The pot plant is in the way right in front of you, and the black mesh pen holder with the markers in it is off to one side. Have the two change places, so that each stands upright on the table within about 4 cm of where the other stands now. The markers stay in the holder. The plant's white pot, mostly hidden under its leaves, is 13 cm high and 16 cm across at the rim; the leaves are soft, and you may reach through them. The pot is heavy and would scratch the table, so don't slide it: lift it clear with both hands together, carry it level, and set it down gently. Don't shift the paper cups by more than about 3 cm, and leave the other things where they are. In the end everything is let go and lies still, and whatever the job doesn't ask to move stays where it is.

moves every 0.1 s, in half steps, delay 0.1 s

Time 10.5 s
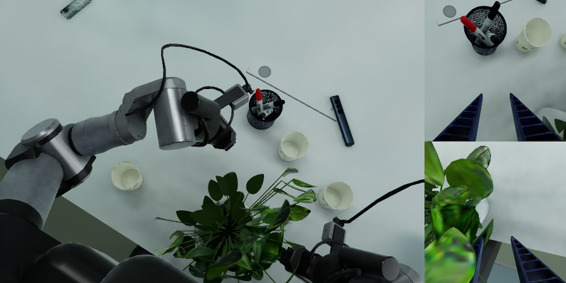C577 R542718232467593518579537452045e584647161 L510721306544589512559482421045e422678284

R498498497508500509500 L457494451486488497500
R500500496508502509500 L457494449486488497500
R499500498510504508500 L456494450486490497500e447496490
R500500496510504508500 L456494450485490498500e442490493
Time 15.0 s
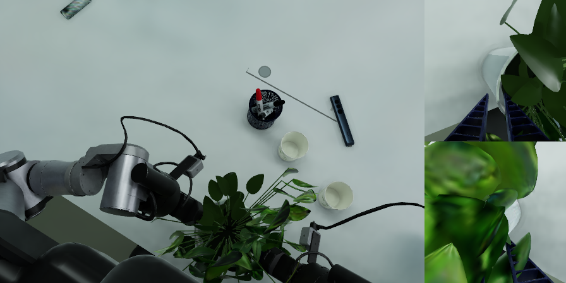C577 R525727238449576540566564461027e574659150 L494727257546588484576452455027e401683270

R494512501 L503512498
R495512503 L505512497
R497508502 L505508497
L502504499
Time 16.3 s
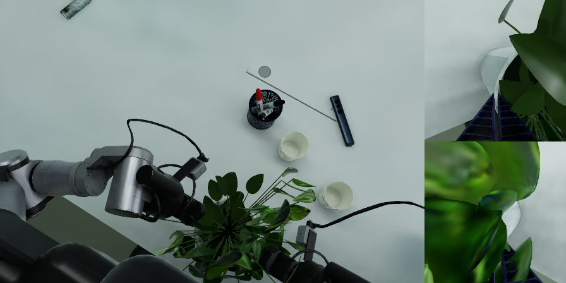C577 R525729239450577540566564460011e573660151 L495729256545588484576452455006e402683271

hold
hold
hold
hold
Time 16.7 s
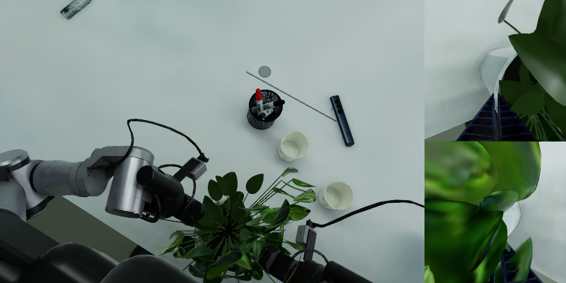C577 R525729239450577540566564461011e574660151 L495729256545588484576453455006e403683271

R497486499 L498490501
R497474499 L498476501
R499450505 L499450505
R500500500 L500500500500500500495
R500500500500500500493 L500500500
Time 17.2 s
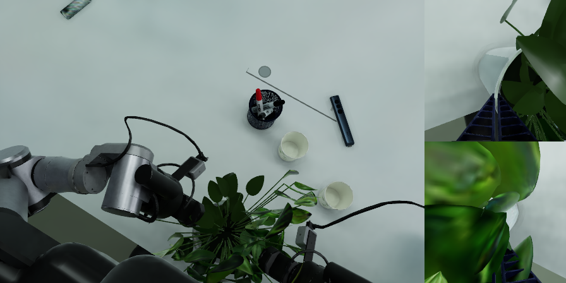C577 R525727239450577540567563462009e574659151 L495725257545588484576453455006e404683273

R492494491493504504493 L493494492
R502496499 L503486501
R504502507 L503494505
R503502505 L502494503
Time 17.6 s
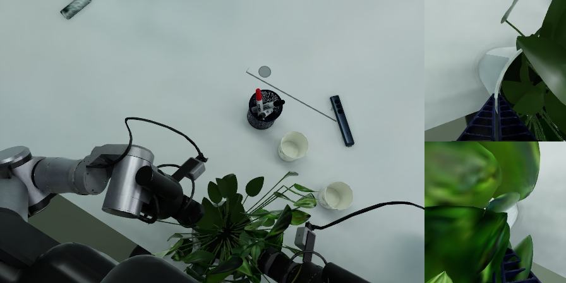C577 R523727237449577538565563459008e574660151 L494725256543589483577454456006e404683272

R504500502 L503494501
R504498502 L503494501
R504498502 L503494501
R504498502 L503496501
hold
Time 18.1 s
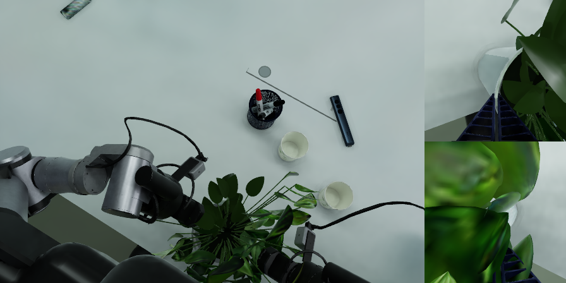C577 R523727237449577538565564459008e574660151 L494725256543589483577454456006e404683272

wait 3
R501494502503500501493 L502494499
R502488503504498500493 L502490499499500498494
R501480506 L500488500
R500476507506500499493 L500486500501500497494
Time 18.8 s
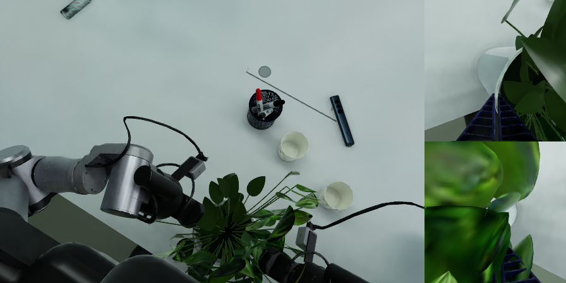C577 R524726238449577539566564460008e574659151 L494723256544588483576453456007e404682274

R495472515506500499493 L496484509e489482521
R490472522 L491482517e485476525
R489472532 L489482525
R486476534 L487486529
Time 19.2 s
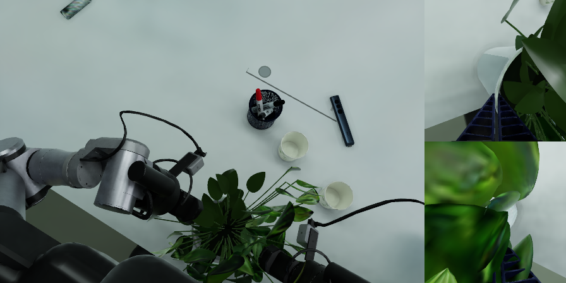C577 R523721241450577540566564461008e575659153 L493719259546588484576452456007e402679277

R483482541 L484490535
R481486546 L483494541
R480488552 L481498546e471472513
R480492552 L480502547e470474509
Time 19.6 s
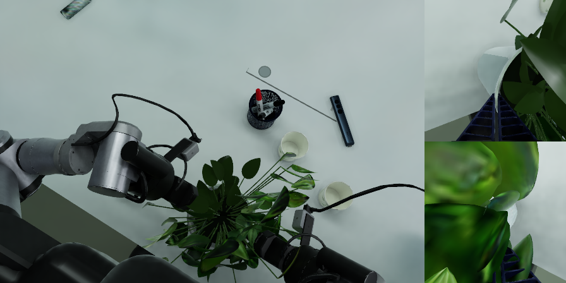C577 R520719249450577540566564461008e576663162 L490717267545588484576452455007e399675280

R478494553 L481502549
R478494553 L481504549
R476494557 L476504554
R473494563 L475504559
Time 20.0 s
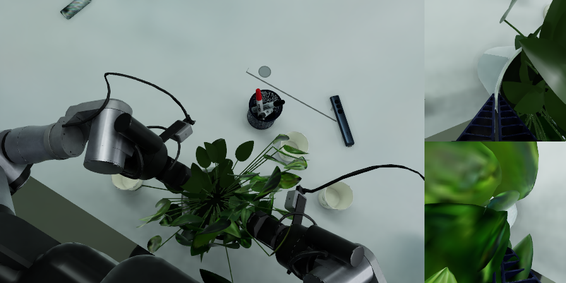C577 R516719259450577540566564461008e575668174 L486716277545588484575453455007e394670281

R472494566 L474504562
R474494565 L474504562
R474494565 L474504562
R472494566e474520565 L474504562
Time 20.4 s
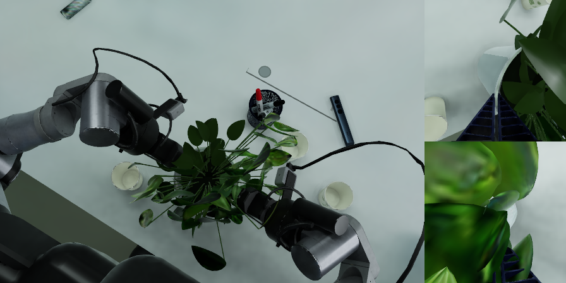C577 R512719272450577540566564461008e572672187 L482716290545588484575453455007e392666283

R472494566e471516564 L474502562
R474492565 L474502562
R475492567 L475502564
R472494566 L474502562
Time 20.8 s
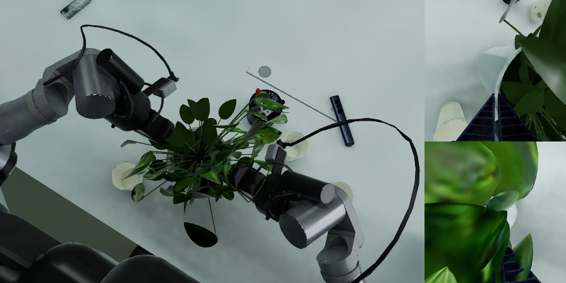C577 R507719285450577540566564461008e567674200 L477717302545588484575453455007e391664285

R472492566 L474502562
R472492566 L474502562
R473492568 L474500565
R472492566 L473500563
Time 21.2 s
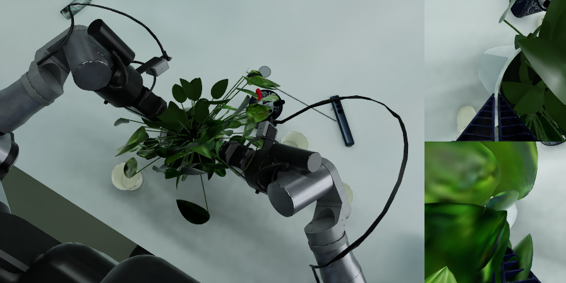C577 R502719297450577540566564461008e561673212 L472717315545588484575453454007e393661288

R472492566 L473500563
R472492566 L474502562
R483492541 L483502538
R487506529 L488516526
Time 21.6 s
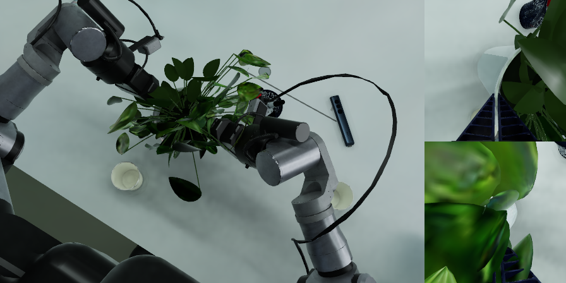C577 R498719308450577541566564461008e555671222 L468716326545588484576453455007e396659291

R484518528 L485528525
R485516525 L486524523
R490514515 L493524511
R495516508 L495526503
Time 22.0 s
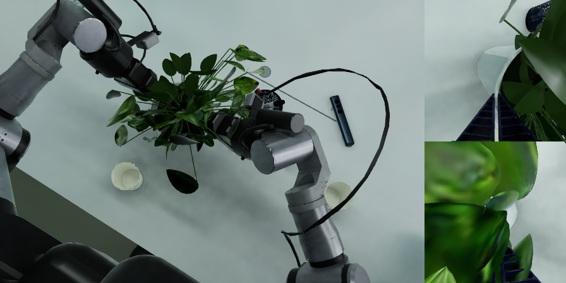C577 R497723312450577541566564461008e552670224 L467721330545588484576453455007e398660292

R495516503 L496524500
R492512502 L495520499
R493510504 L495518499
R495508503e507492503 L495516499
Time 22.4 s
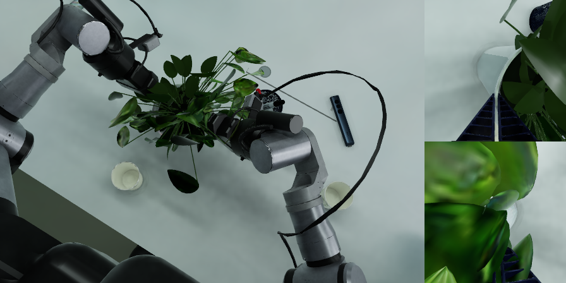C577 R497727313450577541566564461008e551671224 L467725330545588484576453455007e399661291

R494504501e511490503 L495512499
R497500502 L497510499
R495500503 L496510500
R495502503 L496512500
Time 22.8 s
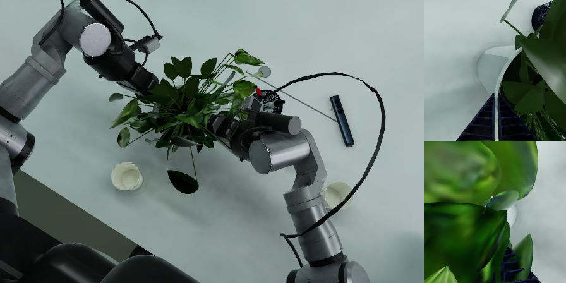C577 R497728312450576541566564461008e552670225 L467726330545588484576453455007e400662291

R495504503 L496512498
R496504500 L495510496
R496504500 L497510495
R496504498 L497508495
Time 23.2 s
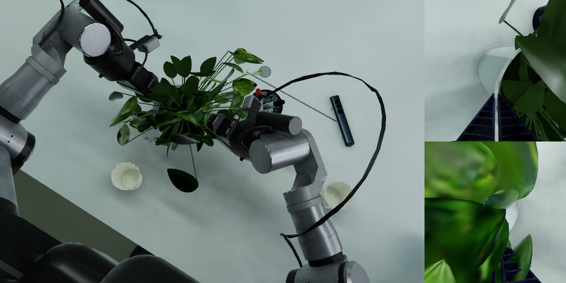C577 R497728313450576541566565462008e552670225 L466727331545588485576453455006e400662291

R496504498 L499508494
R496504498 L499508494
R496504498 L499508494
R496504498 L499506494
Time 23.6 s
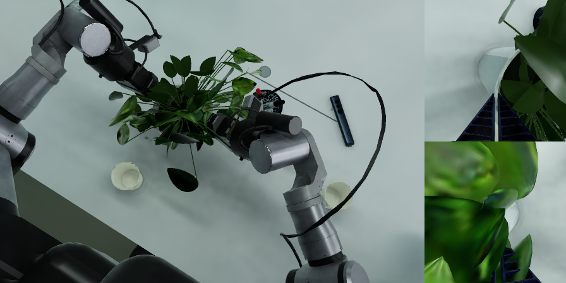C577 R496728313450576542566565462008e552670225 L466727331545588485576453455006e400662291

R498504497 L499506494
R498504497 L499506494
R498502497500498500527 L499504494499500498529
R498502497500498500527 L499504494499500498529
R502494496500500500519 L497492499500500500520
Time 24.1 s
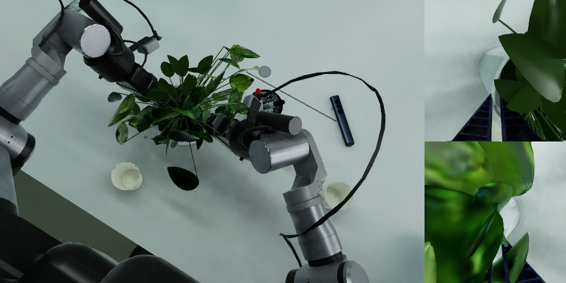C577 R496729313450576541566565462031e552670225 L466728330546587483576452456030e399662291

R505486497 L494484509
R520464495 L485462518500500500540
R532444495501498497500 L477444523500500500540
R546454503510492485540e535470500 L466444532503498501540
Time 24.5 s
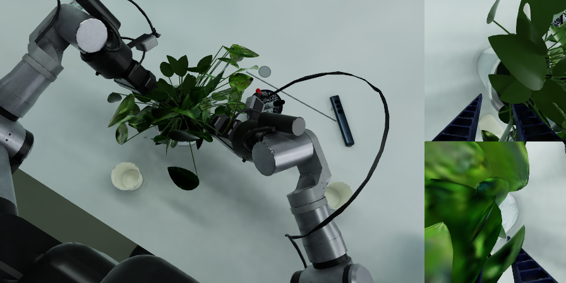C577 R500723311450577541567564462034e555668224 L464721332546587483575452455066e399659292

R552476508515486475540 L459456529501498502537
R554496507515486470540 L460466527500498500525
R551500507515486470537 L465472523500498500510
R550502505516484469524 L466474521
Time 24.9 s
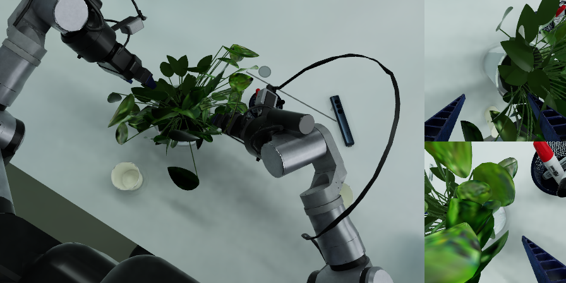C577 R511721313462581545582552475094e560664224 L457714337546587483575452455103e397654294

R551502507516484469510 L465472523
R547502509515484470500 L465472523e488464507
R548502511515484470500 L465474523e488462507
R550500509517484471500 L462478523
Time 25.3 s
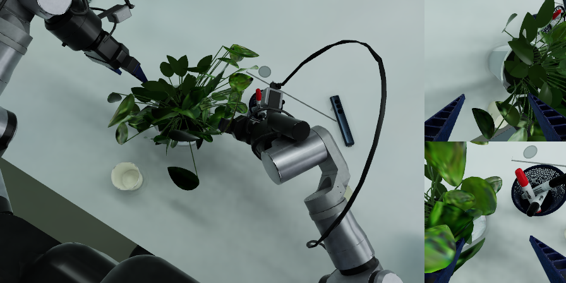C577 R521722315475583550593534490103e564662222 L451708341546587483575452455103e396649296

R551502507516486472500 L465476519
R527502502509492483500 L477484512
R523502503507492484500 L479486512
R529500506510490482500 L478484513
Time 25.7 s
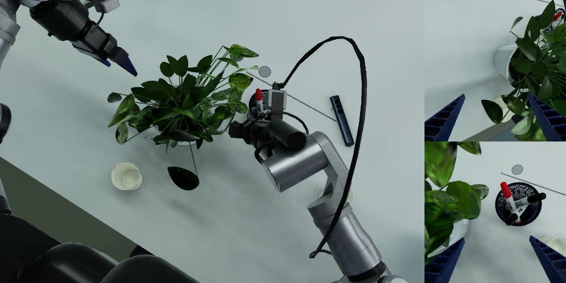C577 R528723316484582555598519500103e566661220 L446704343546587483575452455103e396644297

R533500504510490482500 L476482514e493472504
R517500501505494490500 L484490508e492476502
R513500502504496491500e499508494 L482494509
R516498504505496490500e500508493 L486494508
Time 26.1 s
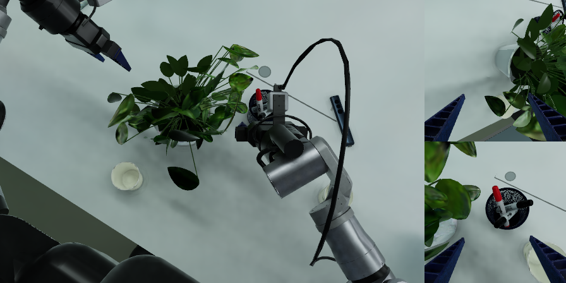C577 R534723316490580559599509506103e568661219 L443702345546587483575452455103e396641298

R511500503505496492500 L486492508
R512498504505494492500 L485494507
R513500502503496493500 L485494507
R514498501505496492500 L485494507e494480501
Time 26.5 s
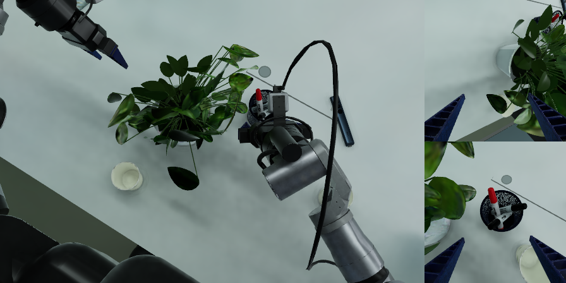C577 R536724317492579560600504508103e568661218 L442700346546587483575452455103e396640298

R513498502505496492500 L488494507e494478501
R510500501501498495500 L485496507
R503498501 L492498502
R503498501 L494498501
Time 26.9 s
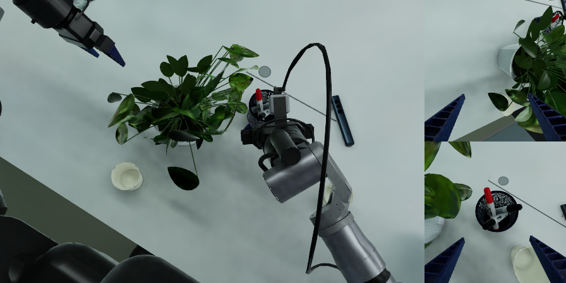C577 R538724317494579562599500510103e568661217 L441700347546587483575452455103e396637299

L496500500
L496500500
L495500503
hold
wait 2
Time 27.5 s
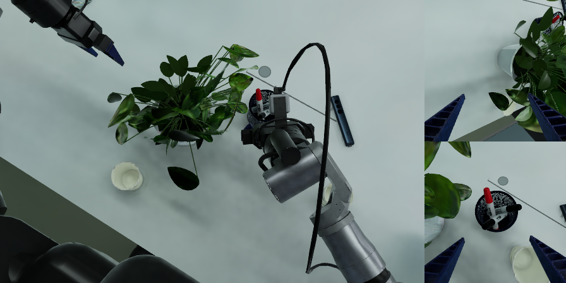C577 R538724317494579562599500510103e568661218 L440699347546587484576452456103e396637299

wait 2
R500516516
R499536533
R497548537
R498548536
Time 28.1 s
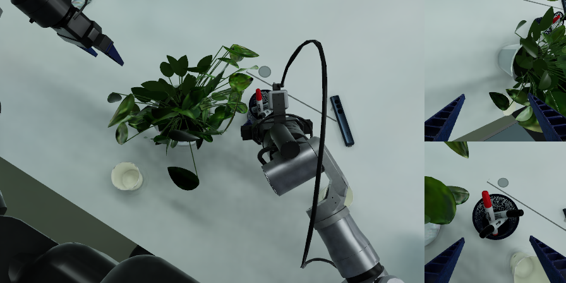C577 R538729322494578562599499511103e564663221 L440699347545588484576452456103e396637299

R499544533
R498538527
R498530520
R497518511
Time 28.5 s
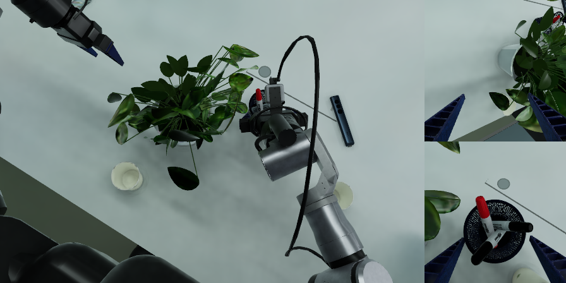C577 R538737328494578562599499510103e558664225 L440700347545588484576452455103e396637299

R496514509
R496516512
R495516510
R498512508
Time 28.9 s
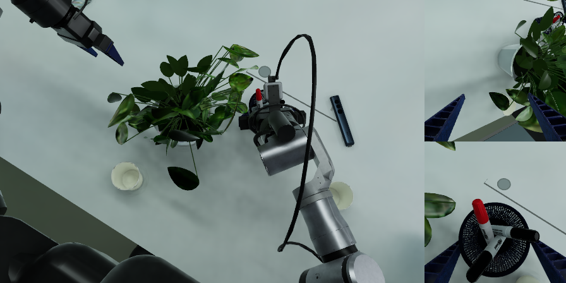C577 R537740331494578562599499510103e555664228 L440700347545588484576452455103e396637299

R498510508
R495510508
R495512508
R495512508
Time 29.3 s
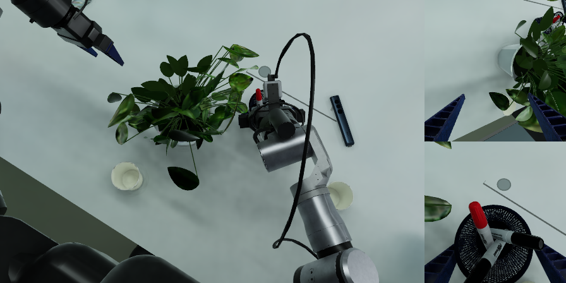C577 R538741332494578562599499510103e553664229 L440700347545588484576452455103e396637299

R497506502501500502460
R496504500501500502460
R499504498500500500460
R499504498500500500460
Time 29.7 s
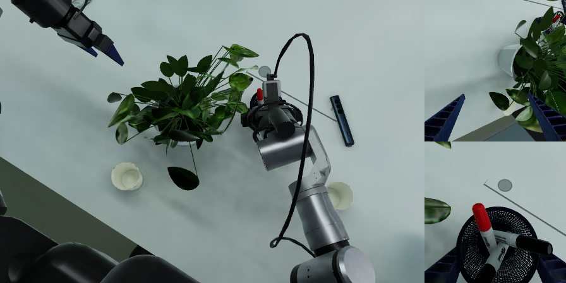C577 R537742333494578562599499511088e552665230 L440700347545588484576452455103e396637299

R499504498500500500460
R499504498498500501460
R499504498
R499504498
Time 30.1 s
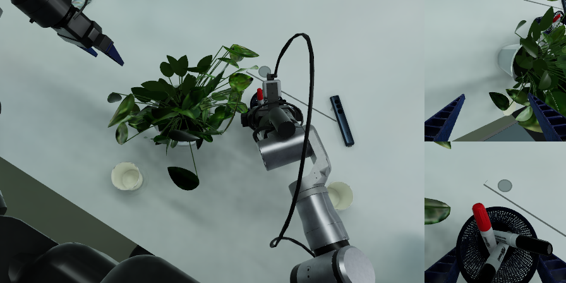C577 R537742333494578562599499511088e552664230 L440700347545588484576452455103e396637299

R498502497
R498502497
R498486497
R499468498
R489456481503496501490
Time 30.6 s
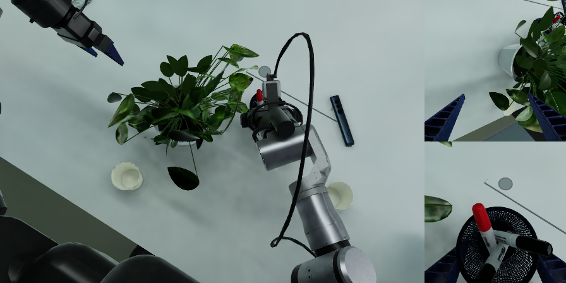C577 R537740331494579561599500510088e554664228 L440700347545588484576452455103e396637299

R476452463504492500490
R466474448502488499490
R461488447501486502490
R463496443501488502490
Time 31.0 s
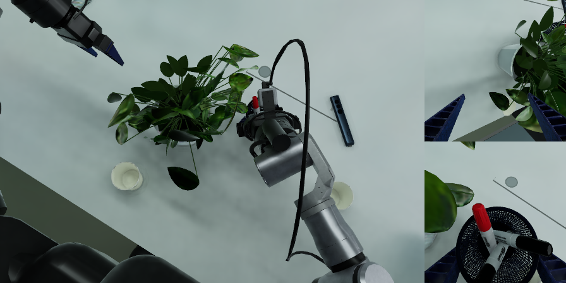C577 R531735322489579561599500517088e561665221 L440700347545588484576452455103e396637299

R468496442502490499490
R464496440502488499490
R465494442501486502490
R467494441501486502490e515518456
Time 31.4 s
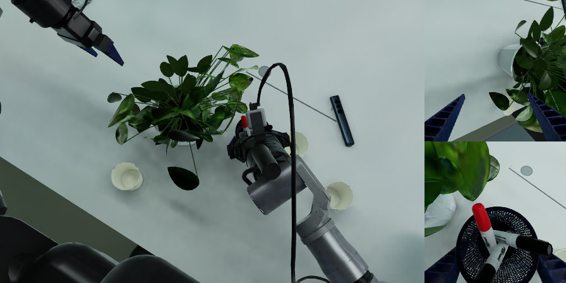C577 R525735309485579560597500525088e566668213 L440700347545588484576452455103e396637299

R469494441502486499490e513518455
R471494440501486502490
R476494440503486501490
R476496437502484499490
